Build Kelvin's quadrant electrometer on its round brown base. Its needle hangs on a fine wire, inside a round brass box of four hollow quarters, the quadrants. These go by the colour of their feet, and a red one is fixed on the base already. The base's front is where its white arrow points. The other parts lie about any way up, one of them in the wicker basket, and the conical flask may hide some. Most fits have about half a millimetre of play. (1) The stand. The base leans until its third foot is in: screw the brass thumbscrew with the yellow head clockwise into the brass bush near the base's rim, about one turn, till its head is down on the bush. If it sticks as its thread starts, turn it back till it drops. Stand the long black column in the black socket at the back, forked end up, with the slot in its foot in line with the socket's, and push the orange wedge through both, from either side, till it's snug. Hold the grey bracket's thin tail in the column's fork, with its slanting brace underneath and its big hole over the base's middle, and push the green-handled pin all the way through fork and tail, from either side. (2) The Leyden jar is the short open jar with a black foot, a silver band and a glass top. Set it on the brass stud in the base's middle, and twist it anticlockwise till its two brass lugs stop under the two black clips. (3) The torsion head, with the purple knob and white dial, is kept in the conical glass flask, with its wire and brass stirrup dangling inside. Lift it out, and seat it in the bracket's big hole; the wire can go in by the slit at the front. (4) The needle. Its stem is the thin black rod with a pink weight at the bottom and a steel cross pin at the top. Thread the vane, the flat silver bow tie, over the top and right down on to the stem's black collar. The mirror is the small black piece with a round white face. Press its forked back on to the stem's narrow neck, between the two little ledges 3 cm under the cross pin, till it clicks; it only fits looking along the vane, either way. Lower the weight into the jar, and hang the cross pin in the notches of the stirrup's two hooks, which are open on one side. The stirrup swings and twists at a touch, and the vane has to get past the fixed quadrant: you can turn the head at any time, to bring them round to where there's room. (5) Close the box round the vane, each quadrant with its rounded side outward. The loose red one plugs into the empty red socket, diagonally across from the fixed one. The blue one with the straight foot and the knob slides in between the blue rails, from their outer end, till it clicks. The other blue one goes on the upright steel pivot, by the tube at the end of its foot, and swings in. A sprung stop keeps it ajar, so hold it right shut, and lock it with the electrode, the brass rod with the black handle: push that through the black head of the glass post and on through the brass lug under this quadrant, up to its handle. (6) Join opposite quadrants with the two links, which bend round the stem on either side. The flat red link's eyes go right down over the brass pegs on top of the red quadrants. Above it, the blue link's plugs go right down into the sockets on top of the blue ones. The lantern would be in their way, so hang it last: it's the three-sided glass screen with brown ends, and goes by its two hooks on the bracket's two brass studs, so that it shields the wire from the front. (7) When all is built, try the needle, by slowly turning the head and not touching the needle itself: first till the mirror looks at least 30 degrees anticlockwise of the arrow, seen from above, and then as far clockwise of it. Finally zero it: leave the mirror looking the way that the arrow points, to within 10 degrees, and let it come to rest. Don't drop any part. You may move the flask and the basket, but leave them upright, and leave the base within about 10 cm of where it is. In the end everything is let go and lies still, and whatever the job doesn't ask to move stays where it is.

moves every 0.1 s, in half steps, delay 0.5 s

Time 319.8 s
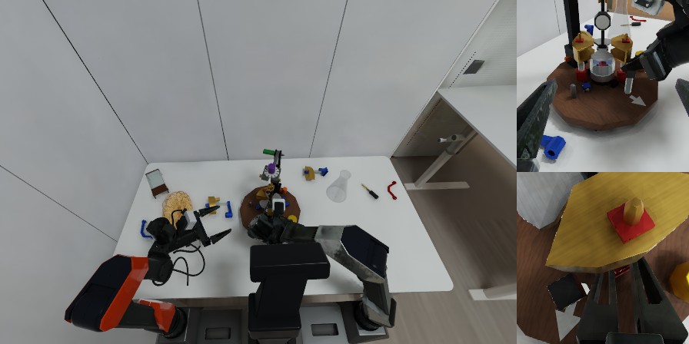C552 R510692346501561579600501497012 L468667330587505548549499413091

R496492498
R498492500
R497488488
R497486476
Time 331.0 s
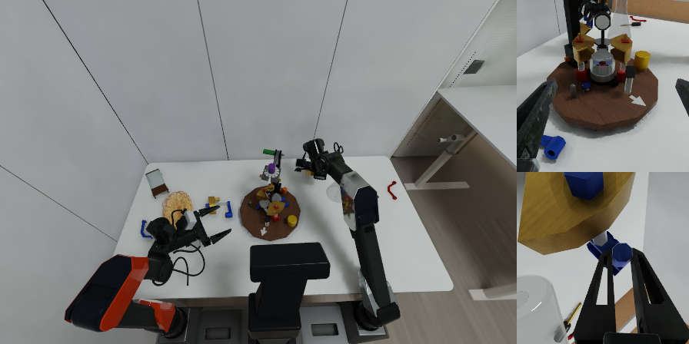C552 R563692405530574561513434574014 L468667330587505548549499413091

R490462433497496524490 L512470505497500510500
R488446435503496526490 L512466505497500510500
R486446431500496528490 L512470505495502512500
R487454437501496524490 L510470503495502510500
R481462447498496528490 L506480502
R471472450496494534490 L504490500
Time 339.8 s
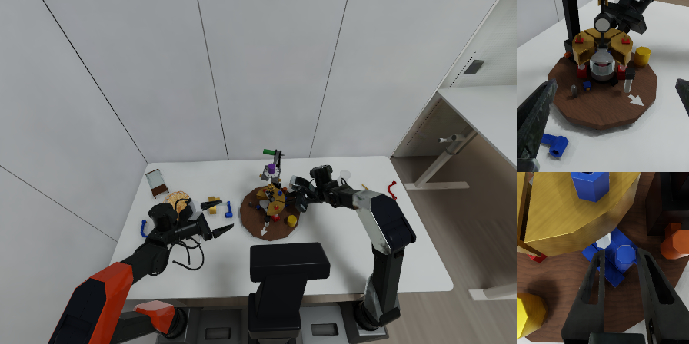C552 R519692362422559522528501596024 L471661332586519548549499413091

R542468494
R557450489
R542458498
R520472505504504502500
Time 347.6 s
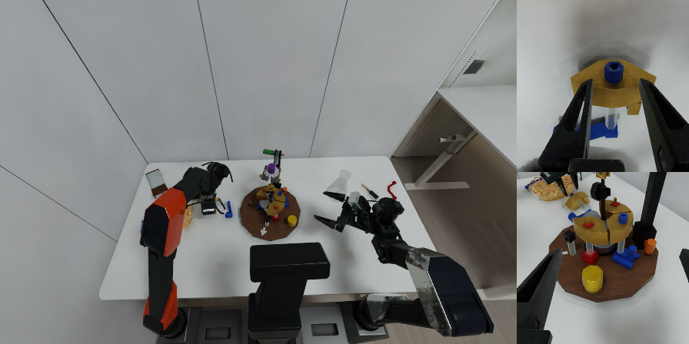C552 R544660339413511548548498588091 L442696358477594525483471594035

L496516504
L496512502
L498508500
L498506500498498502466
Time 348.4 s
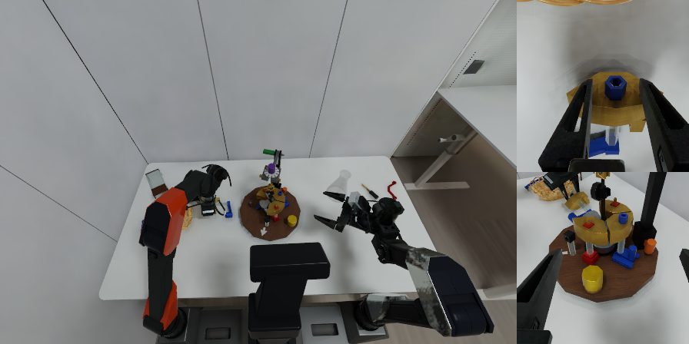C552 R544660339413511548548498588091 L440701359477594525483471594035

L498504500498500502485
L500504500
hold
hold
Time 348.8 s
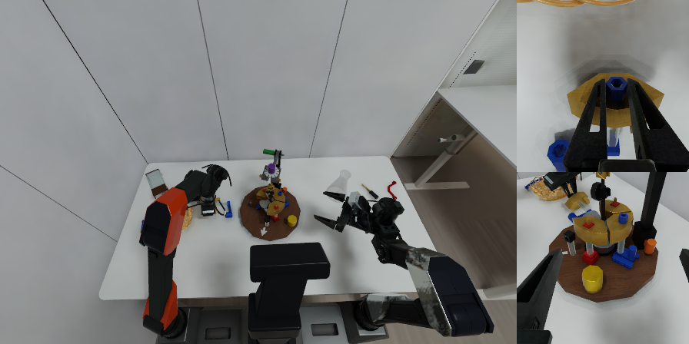C552 R544660339413511548548498588091 L440701359476594524483471594016

hold
L502488500
L504472500
L504460498
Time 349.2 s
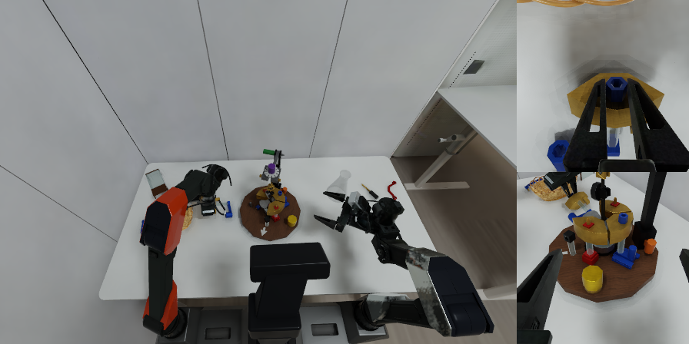C552 R544660339413511548548498588091 L440701360476594524483472594016

L504448500
L504456506508500496490
L504472506508500496490
L502480502506500496490
L502480502506500496490
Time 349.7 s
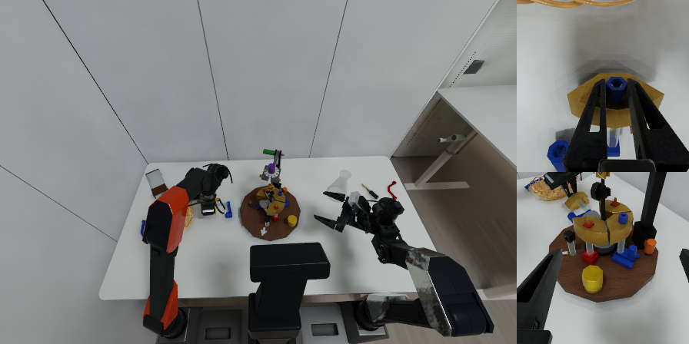C552 R544660339413511548548498588091 L440700359475595520483475595016

L502480504508500498490
L504480502508500498490
L504484502506500498490
L502490502
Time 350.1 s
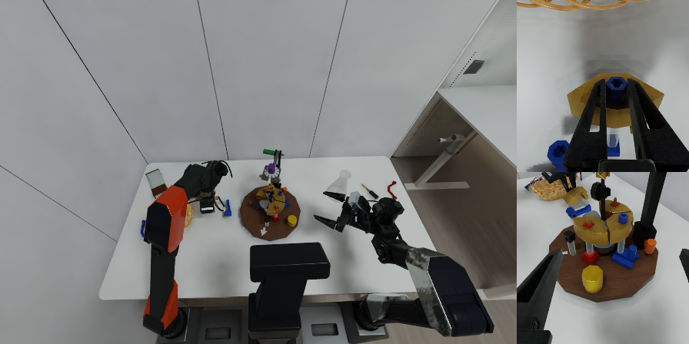C552 R544660339413511548548498588091 L440697359475595520483475595016

L502496502
hold
hold
hold
hold
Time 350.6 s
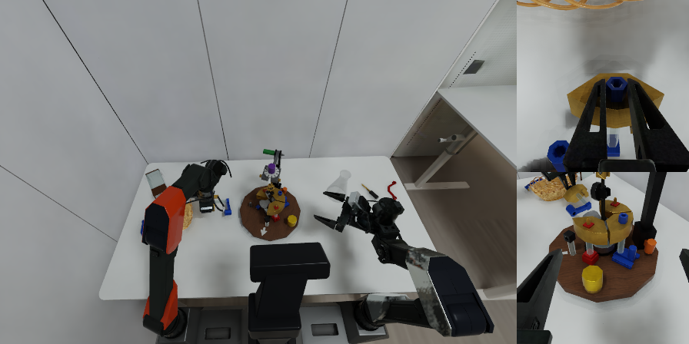C552 R544660339413511548548498588091 L440695359476594522483473595016

L506482498502514494490
L510466499505528488490
L514456497507532484490
L512458497509530486490
L514462495509530488490
L514464495511532489490
L514462497513532489490
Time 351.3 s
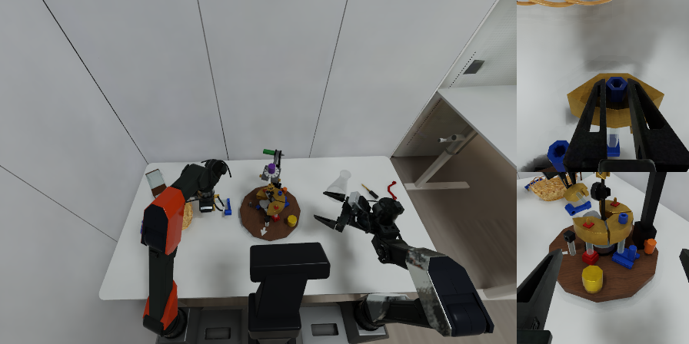C552 R544660339413511548548498588091 L441693359479595525489472595016

L512462497513532491490
L514464497514532493490
L516466497516532493490
L518470495516532493490
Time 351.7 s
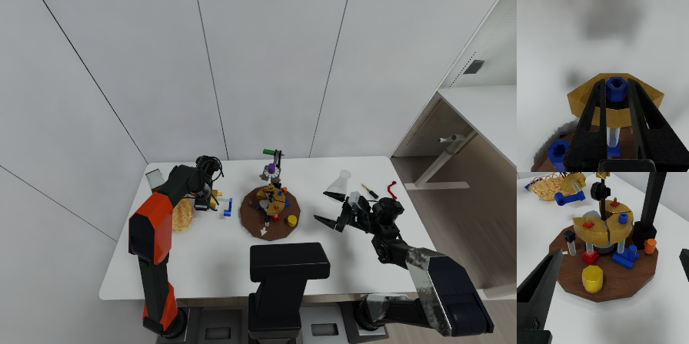C552 R544660339413511548548498588091 L445685359495594534510467594016

L518472495516530493490
L520476495518530495490
L524476495520532495490
L524480493518532497490
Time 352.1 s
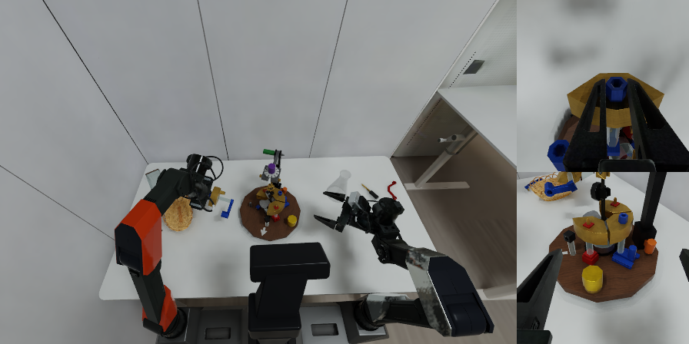C552 R544660339413511548548498588091 L449677358509590542530458585016

L522484493516530497490
L516490497510532501490
L512494499504534502490
L510496501502534502490
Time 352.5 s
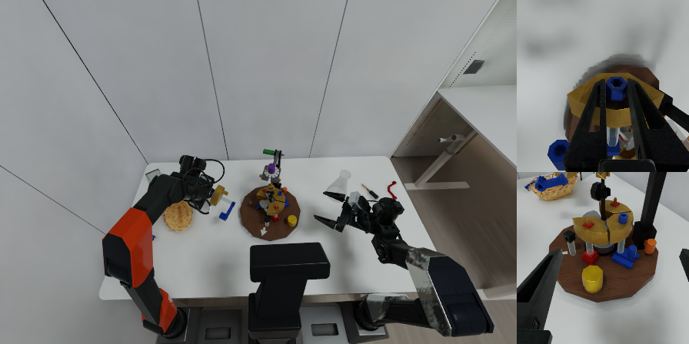C552 R544660339413511548548498588091 L453672357523584549546447571016

L510498501502534502490
L512498501504534502490
L514498501504534502490
L514500499504536500490
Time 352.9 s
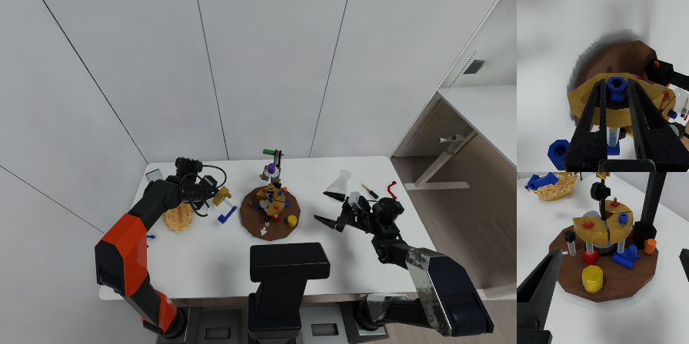C552 R544660339413511548548498588091 L457669355535580550561441552016

L514502499504536500490
L512502501506534498490
L514502499506534496490
L508504500502518498490
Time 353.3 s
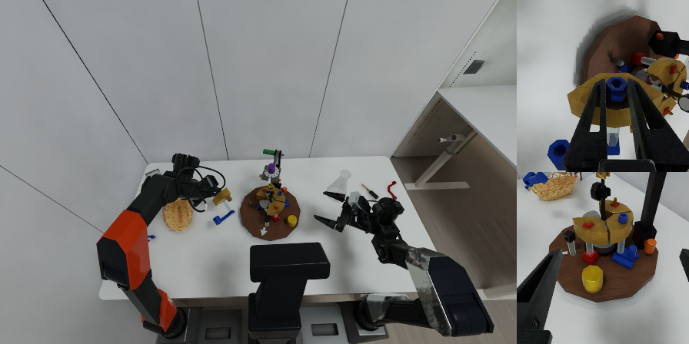C552 R544660339413511548548498588091 L460667355544579542574441532016

L508504500502518498490
L512502497506528496490
L508504498502520496490
L502506502498506498490
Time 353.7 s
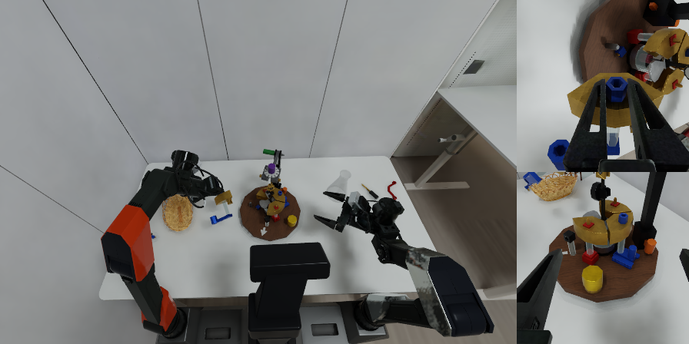C552 R544660339413511548548498588091 L463666354554577534580440508016

L502504502
hold
L502504500
L502504500
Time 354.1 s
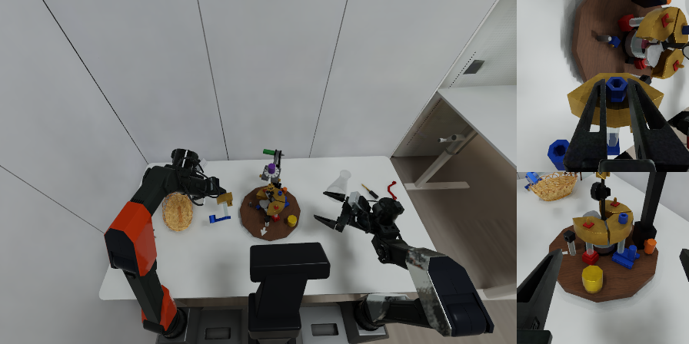C552 R544660339413511548548498588091 L465666353560575528579440492016

hold
hold
hold
L506500496504514498490
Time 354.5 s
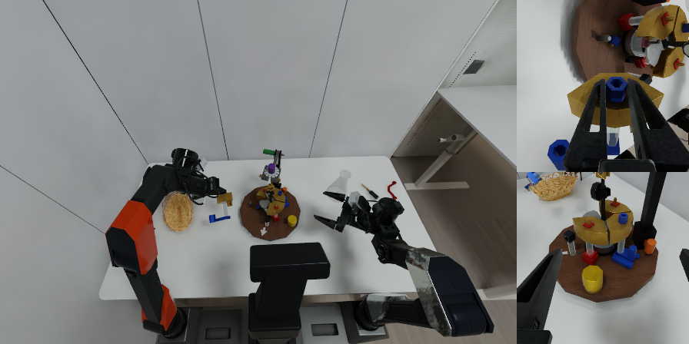C552 R544660339413511548548498588091 L465666353560575527579439491016

L512500495510528497490
L516500497510532495490
L516502497510532495490
L516502497512532493490
L516502495514530493490
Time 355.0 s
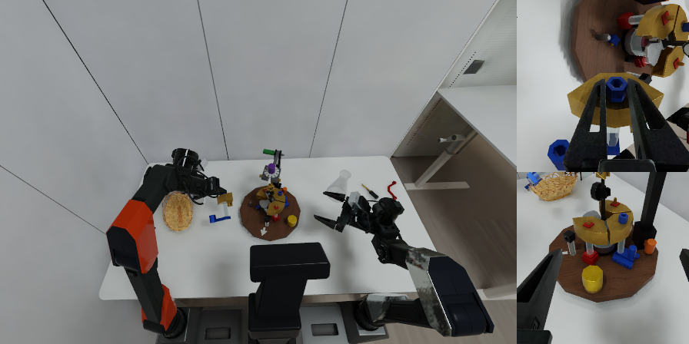C552 R544660339413511548548498588091 L466666353562574526578439489016

L516502495515530491490
L516502495515530491490
L516504495515528489490
L516504495515528489490
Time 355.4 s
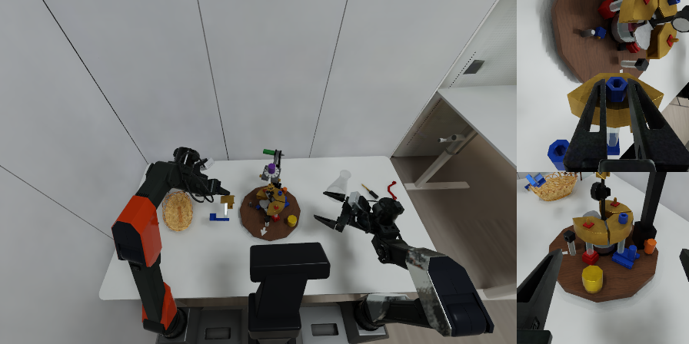C552 R544660339413511548548498588091 L469666352570570517570438466016

L519504491515528487490
L520504493515528487490
L521504491517526487490
L520504493517526485490
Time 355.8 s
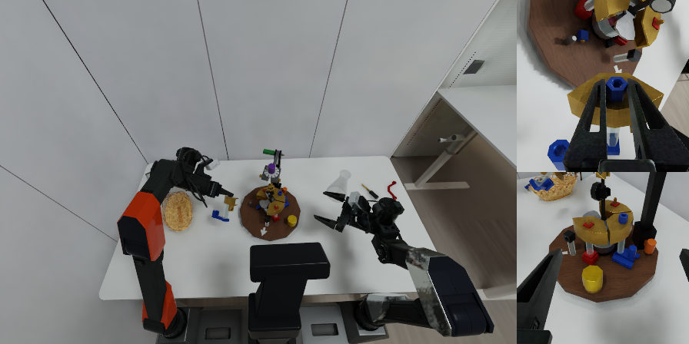C552 R544660339413511548548498588091 L473666351577563508556439443016

L519502491519526483490
L518504493517524483490
L519504491517522483490
L521504491519522483490
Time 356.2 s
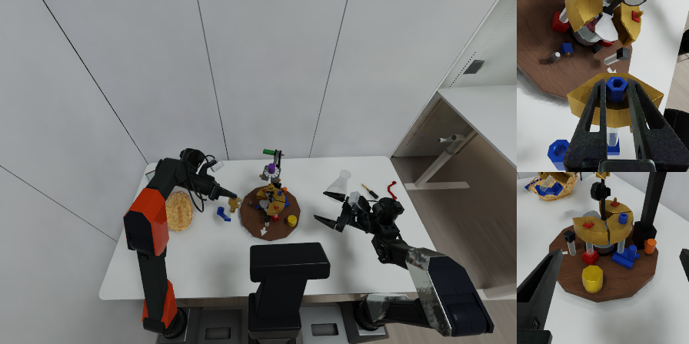C552 R544660339413511548548498588091 L476666350583555500537444426016

L521504489519520481490
L523504491519520479490
L521504491521520479490
L521504491521518479490
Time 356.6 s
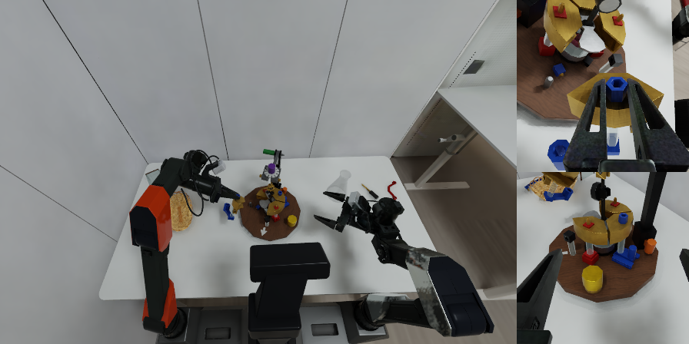C552 R544660339413511548548498588091 L479666349589545492516453413016

L521502491521516477490
L521502491521516477490
L521504491521514477490
L519504491519512477490
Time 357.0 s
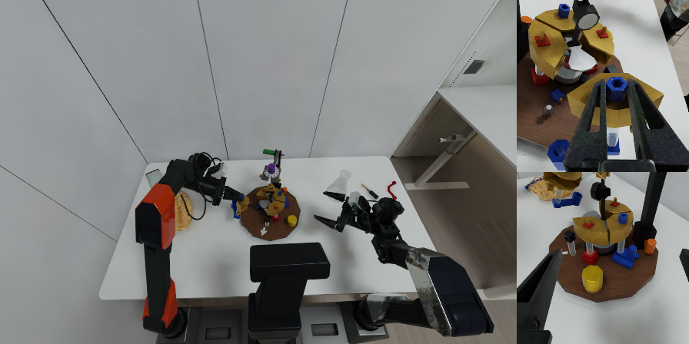C552 R544660339413511548548498588091 L483666347593534486497468405016

L512504493513508485490
L508508494504504492490
L506512494504502494490
L506514494504502494490
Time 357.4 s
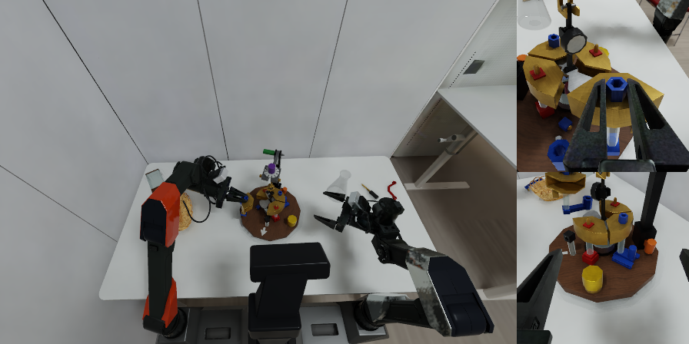C552 R544660339413511548548498588091 L487665346595522480483486402016

L506508492504502494490
L504500492
L502496492
L502494494
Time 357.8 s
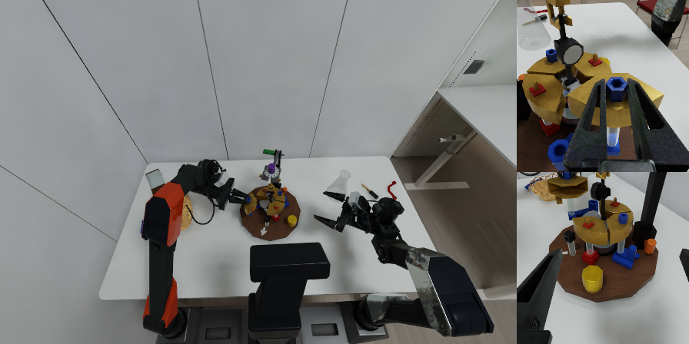C552 R544660339413511548548498588091 L489667345596516477478496403016

L502494496
L502494496
L502494496
L502494496
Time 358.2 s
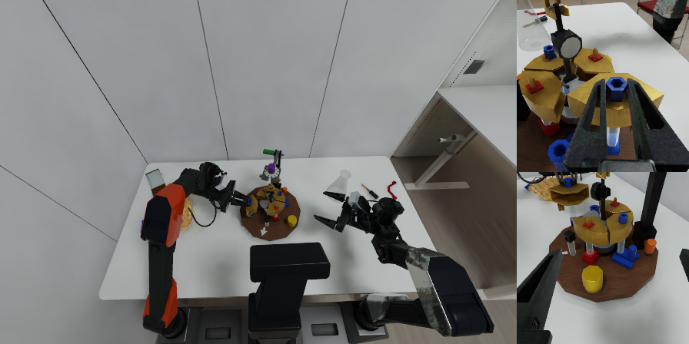C552 R544660339413511548548498588091 L489670345596514477477499403016

L500496498
hold
hold
hold
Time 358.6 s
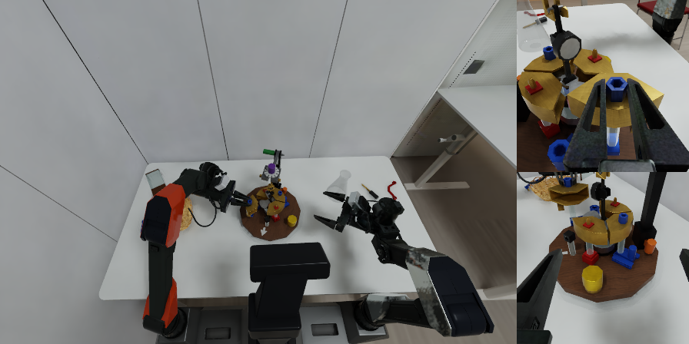C552 R544660339413511548548498588091 L489669345596514477477499403016

L500500500500502502490
L500502500
L502512504
L500518502
L500518500
L500518498
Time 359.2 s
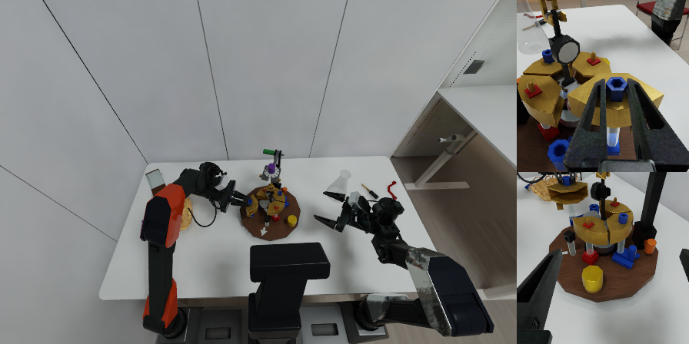C552 R544660339413511548548498588091 L489668344596513477476500403016

L500512500
L500506498
hold
hold
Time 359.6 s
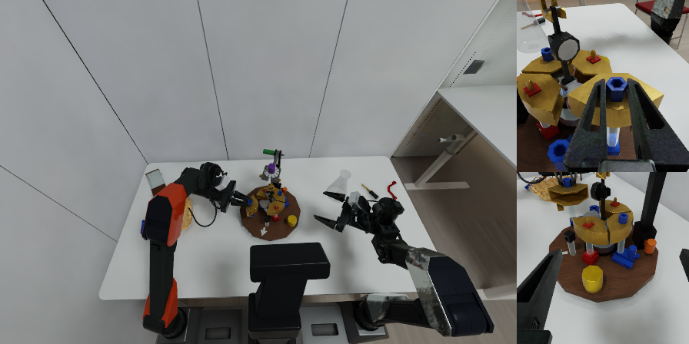C552 R544660339413511548548498588091 L490669345596514476476499403016

hold
hold
L498510500
L498518502
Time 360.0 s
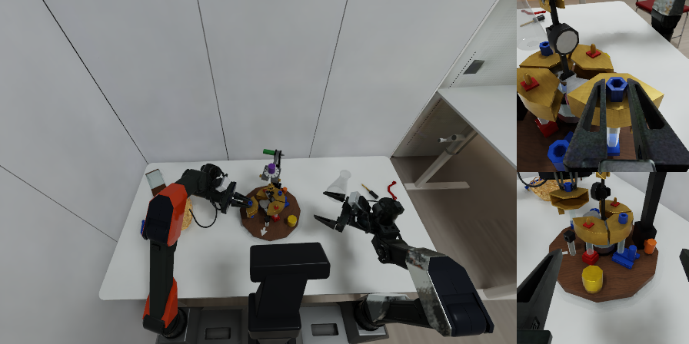C552 R544660339413511548548498588091 L490672345596514476476499403016

L498522504
L498520502
L498518502
L498518500
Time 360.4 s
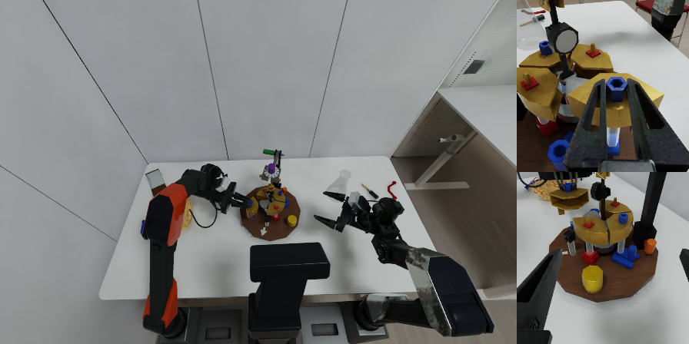C552 R544660339413511548548498588091 L490672345596514476476500403016

L498518500
L498516500
L498512502
L498506500
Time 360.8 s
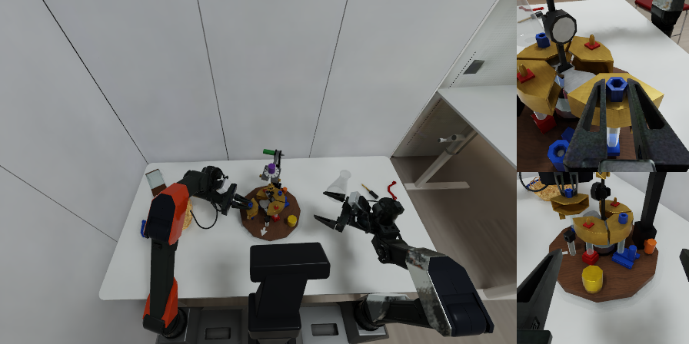C552 R544660339413511548548498588091 L490675345596514476476499403016

L498506500
L500506500
L500506500
L498506502
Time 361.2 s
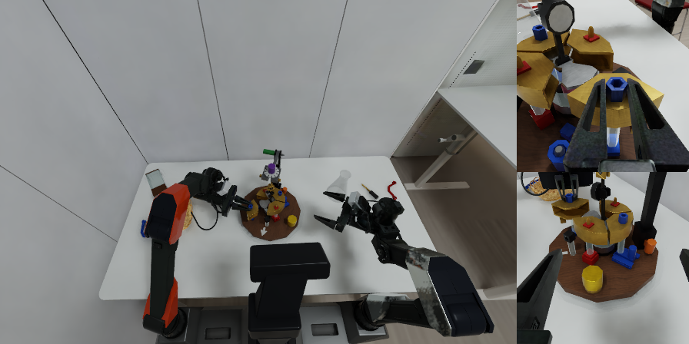C552 R544660339413511548548498588091 L490677344596514476475500403016

L498506502
L500504500
L500504500
L500504500
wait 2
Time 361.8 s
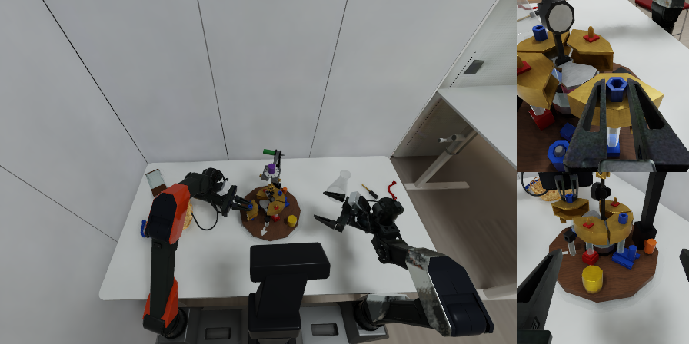C552 R544660339413511548548498588091 L489677344596514476475500403016

L508502500500486500490
L516500501500474500490
L516500499506466502490
L518498501506458500490
L520498505506452500490
L522498505506446500490
L522498509504442500490
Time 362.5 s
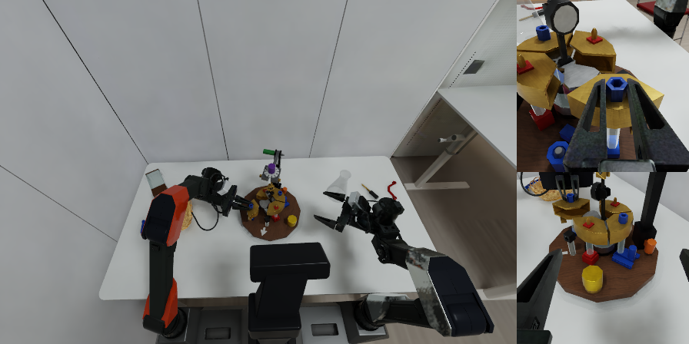C552 R544660339413511548548498588091 L490677345597512478478497402016

L518498509504442498490
L514498507504450496490
L512500501504466498490
L510500503500472500490
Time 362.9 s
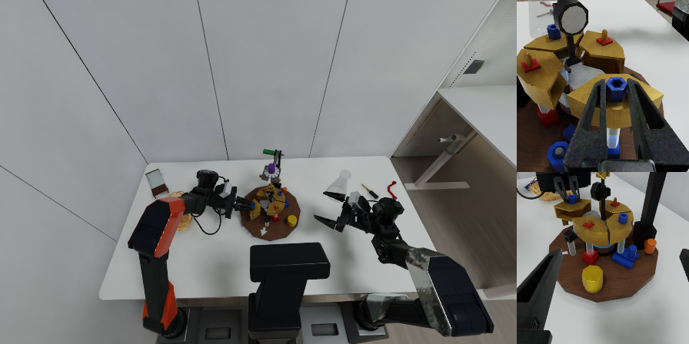C552 R544660339413511548548498588091 L492677345598513488488498401016

L510500505500472500490
L510498505500470500490
L510500505500470500490
L506500500500484500490
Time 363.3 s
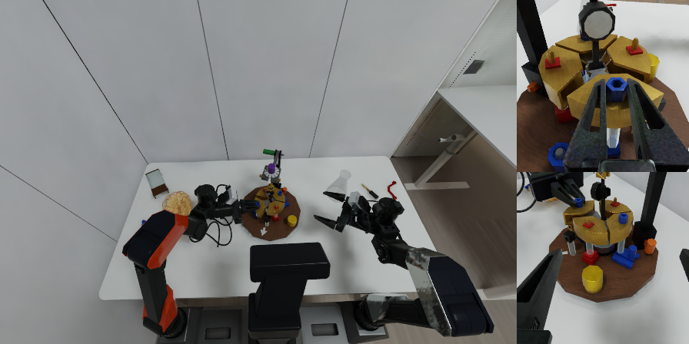C552 R544660339413511548548498588091 L496677348596513524525500403016

L502500496
hold
hold
R528512510496506496489
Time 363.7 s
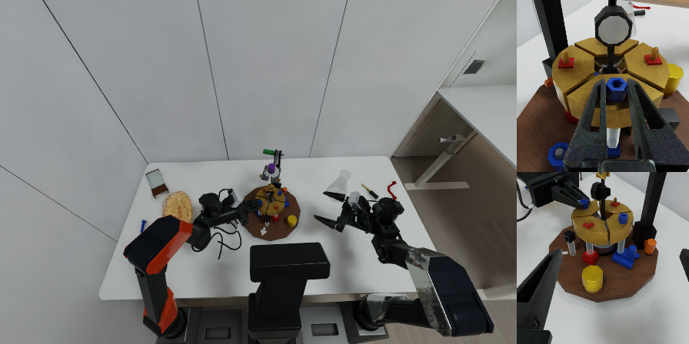C552 R544660339413511548548498588091 L498677351589513544545500411016

R553524519492512492489
R569528528490516491493
R573526528490518491487
R577528528490518491488
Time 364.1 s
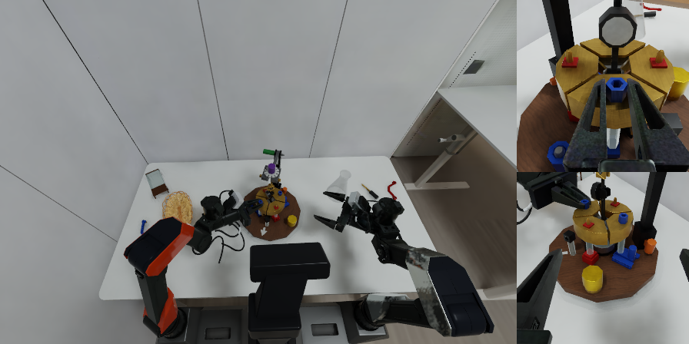C552 R544660339413511548548498588091 L498677351587513548549500413016

R575528528490518491493
R576530530490520491486
R575530528488518491487
R575530526488518493493
